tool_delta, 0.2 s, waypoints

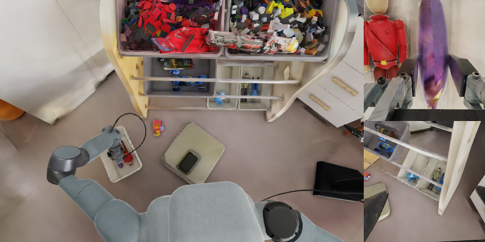R 607 763 246, -44 59 68, 84 -1 54, 101. L -398 1410 188, -14 96 -23, -86 -23 -46, 34. Camera 1452, 0 96 29, 100 0 0

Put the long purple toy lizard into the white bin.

L498502504499500500516
